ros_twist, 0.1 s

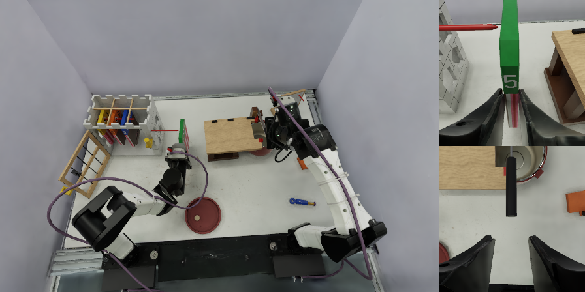R 304 -235 294, 64 2 -77, 4 -100 0, 37. L 368 102 159, 100 -7 -1, -7 -100 0, 14. Camera -99 -21 995, 49 -3 -87, -7 -100 -1

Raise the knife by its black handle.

right_twist: {linear: {x: 0.000, y: 0.000, z: 0.000}, angular: {x: 0.00, y: 0.00, z: 0.00}}
right_gripper: {position: 0.038}
left_twist: {linear: {x: 0.009, y: 0.015, z: 0.000}, angular: {x: 0.01, y: -0.01, z: 0.09}}
left_gripper: {position: 0.000}
